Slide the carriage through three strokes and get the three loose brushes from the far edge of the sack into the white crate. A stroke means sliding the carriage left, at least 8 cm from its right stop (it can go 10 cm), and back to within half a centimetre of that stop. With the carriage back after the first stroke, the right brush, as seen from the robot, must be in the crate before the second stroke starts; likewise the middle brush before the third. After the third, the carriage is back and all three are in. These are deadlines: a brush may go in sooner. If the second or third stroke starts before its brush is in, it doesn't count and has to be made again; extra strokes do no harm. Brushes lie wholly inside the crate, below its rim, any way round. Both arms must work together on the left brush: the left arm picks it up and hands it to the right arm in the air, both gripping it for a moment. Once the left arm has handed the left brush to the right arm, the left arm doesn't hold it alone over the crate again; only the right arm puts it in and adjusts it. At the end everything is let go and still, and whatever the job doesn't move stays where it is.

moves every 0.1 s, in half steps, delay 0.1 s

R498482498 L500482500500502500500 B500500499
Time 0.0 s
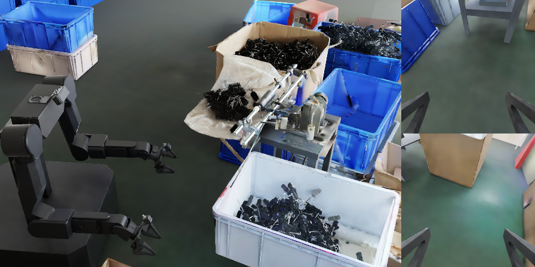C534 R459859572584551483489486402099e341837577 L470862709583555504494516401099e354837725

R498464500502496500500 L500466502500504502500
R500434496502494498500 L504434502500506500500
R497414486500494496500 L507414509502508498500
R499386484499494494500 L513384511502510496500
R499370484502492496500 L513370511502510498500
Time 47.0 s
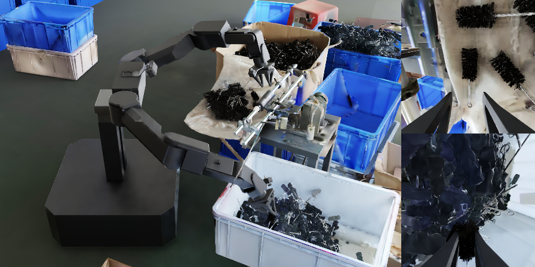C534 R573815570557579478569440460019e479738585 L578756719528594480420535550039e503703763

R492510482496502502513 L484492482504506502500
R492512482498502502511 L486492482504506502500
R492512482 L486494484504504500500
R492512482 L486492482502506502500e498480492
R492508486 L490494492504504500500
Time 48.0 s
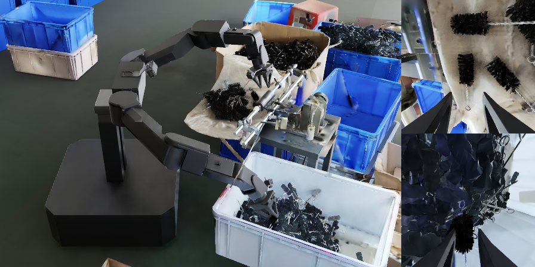C534 R573815569558579478568439460029e479738584 L576755716528594481421534552039e502702760

R496506498
R496506500
R496504500
R496504500
R496504500
R496504500
R496504500
R496504502
R496504502
R496504502
R490494504 L504510496500498500500
R482484508 L508522492500494500500
R468460514 L512540490500492502500
R458438526 L518556492500492504500
R468432530504496496500 L514556494500494504500e512520478
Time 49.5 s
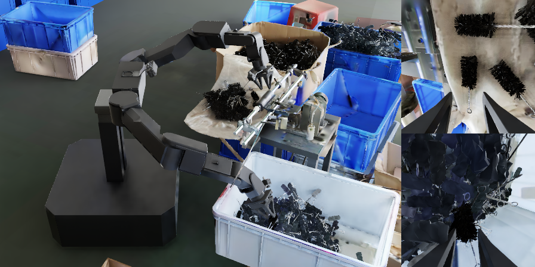C534 R565814568552581474571441460029e474737582 L578759714529594482420534549039e503703759

R484414536506494492500e442478470 L510540498e506510482
R480412542506494492500e440482470 L508526508506498500500
R478406540508496486500 L508520502
R488424532506496488500 L506518500
R484426538508494490500 L504518502500498502492
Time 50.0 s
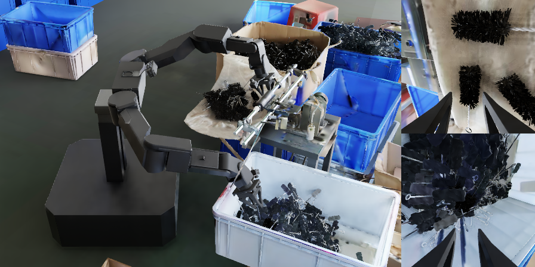C534 R556802571553581474571441460029e460734575 L579765712529594482419534548039e505706756

R472424542510494492500 L506518504500498502492
R464410544512494486500 L506516504
R478428530510496488500 L506514504
R476436538512494490500 L506514504500498500495
R466432544512494490500 L506516504500498500494
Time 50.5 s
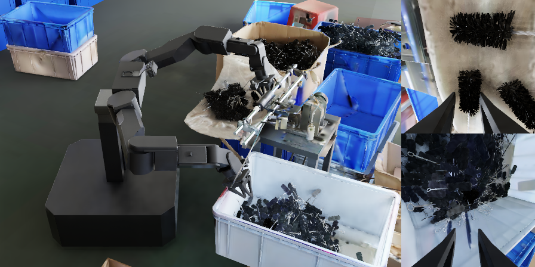C534 R546794576552583479572444458030e448733571 L580766712529594482419534548029e505707755

R456420548514492486500 L504518504
R472434534510494488500 L502516504
R472438536510494488500 L502514504
R462434544514492488500 L504512504
R450426546514490486500 L502512504
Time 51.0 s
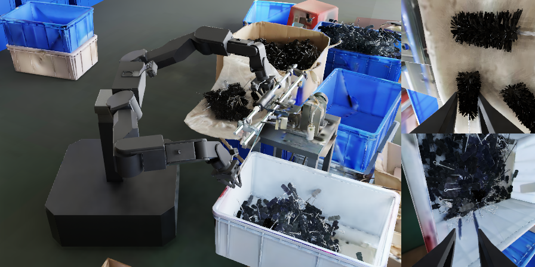C534 R535785583555583488572446457030e437734568 L580767712529594482419534548025e506707755

R466440530510494488500 L502512504
R470440536510494488500 L502512504
R460434542514494490500 L502510502
R450426544514492486500 L502506504
R466442528510494488500 L502506504
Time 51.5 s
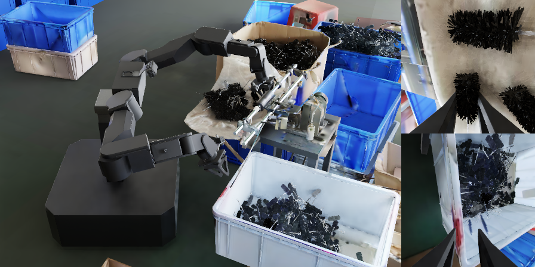C534 R523777589556583497573450454030e425737567 L580769712529594482419534548025e506708755

R470438530510494488500 L502504504502500500475
R464424534512494488500 L502504504502500500475
R458412538512492486500 L502504502500498500482
R472434524508494488500 L502504502500498500482
R480430524508494488500 L502504504500500500482
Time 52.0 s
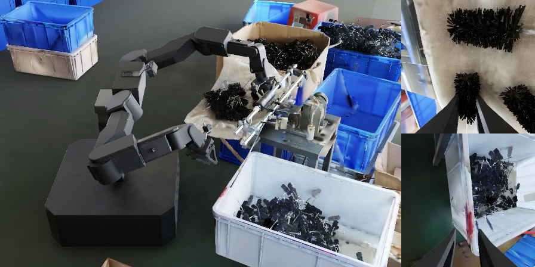C534 R514768594557582506574452453030e417741567 L580769712529594483419534548019e506708755

R474416526512494488500 L502504502
R480412522510494484500 L502502502
R484430516508496488500 L502502504
R488442514506496490500 L502502504
R494452510504498488500 L498492504
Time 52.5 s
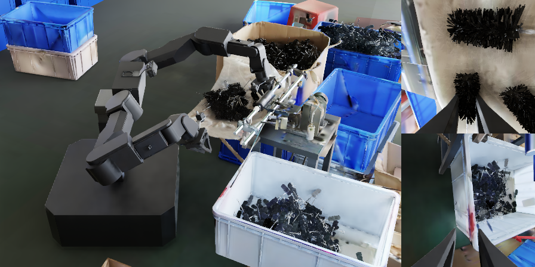C534 R509757598557581514575455452030e414742567 L580769712529594482419534548019e506708755

R498464508502498490500 L494484506
R498472508502498492500 L490462510
R500470508502500492500 L486442512
R500472508502498492500 L484430514
R500470510502498490500 L488428514
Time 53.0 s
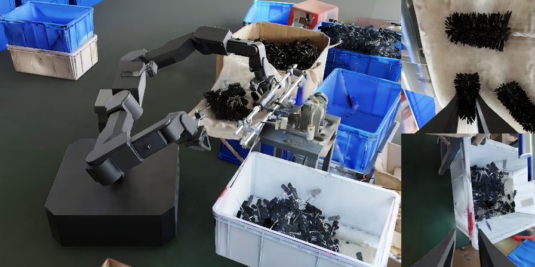C534 R508755598558580514574454451030e414742567 L578764713528595483418533548019e505706755

R500478506502500494500 L488442514
R498488506 L488454508
R498494504 L488458508e482470502
R500494502 L490458506e482470500
R500496502 L494460514
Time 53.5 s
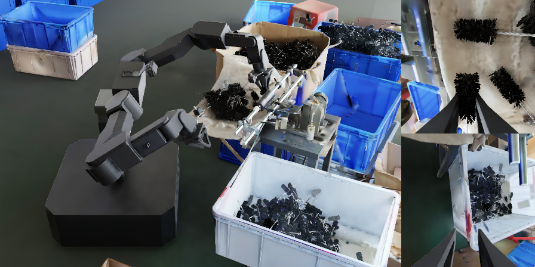C534 R508753599560578514573453452030e414743567 L576757714528594483418533547019e502701756

L492464506
L492466506
L492462508
L494466506
L496472506
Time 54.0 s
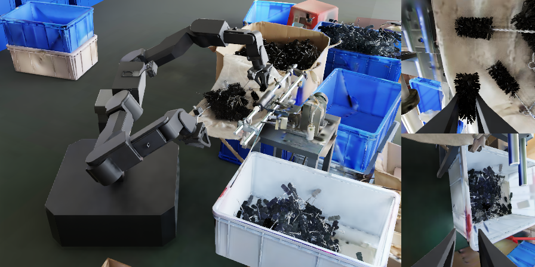C534 R508753599560578514573452452030e414743567 L575754715529594483419533548019e501699756

L496478506
L496478506
L496478506
L496478506
L498482506
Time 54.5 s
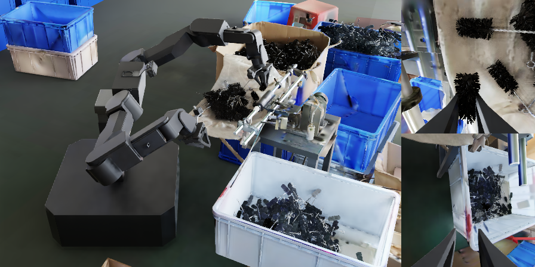C534 R508753599560578514573452452030e414743567 L575753715529594483419534547019e500698756

L498490502
L498496500
L498496498
hold
L500496500
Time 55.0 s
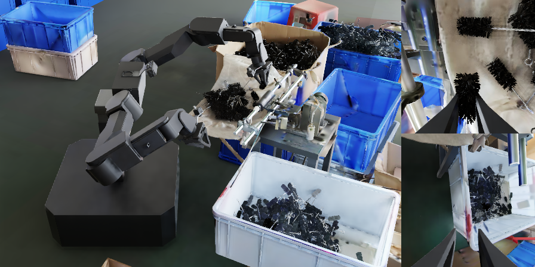C534 R508753599560578514573452452030e414742567 L575752716529594483419534547019e500697757

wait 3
R504492504504498498507 L496492494496500502490
R508486510508496498507 L492488488492500504490
R516476518516494498500 L488474472484500508490
R524468526522492496500 L484464462478500510490
R532460528528492496500 L484450448472496510490
R534456530532490496500 L478448440470498512490
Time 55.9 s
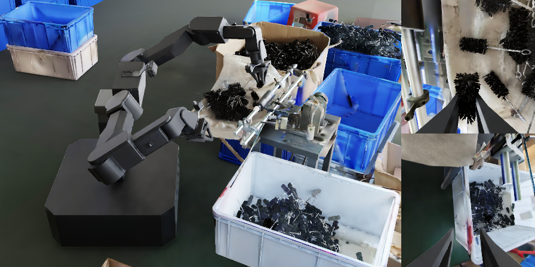C534 R511747607561573532576458451036e417741567 L569746708518592465415533542019e499696756

R538456530532490496500 L482450442472498510490
R540458532534490498500 L478454438470498514490
R540462532534490498500 L482458446476498512490
R540466530532490500500 L482456444474498512490
R540472530532490502500 L480458442474498512490e502502490
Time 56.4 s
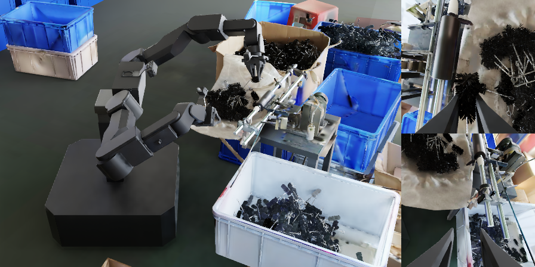C534 R519733618560554560580467449036e425736567 L561733693505579439410530532019e498694753

R544472530532490502500 L480460444476498510490e506506500
R542474532532490502500 L472456436466502516490
R544474532532490502500 L470470444470502518490
R542474532532490502500 L474474448474500516490
R546474530532490502500 L468470446472502518490e514516524
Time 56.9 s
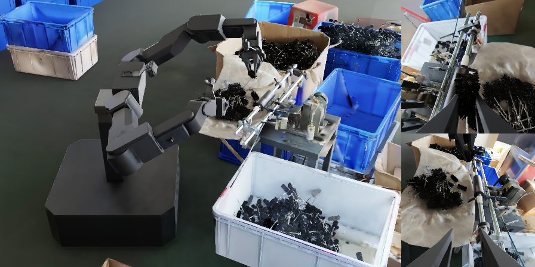C534 R526722629553530580585478452036e435732568 L555720677497559419406527523019e498694753

R544476532532488502500e556496510 L470466448472502516490e516520528
R546476532532490502500e558500510 L462452442460506522490
R544466534534488500500 L470462448470504520490
R540460534532488498500 L470456448470504518490
R540472524526492498500 L476458450472502516490
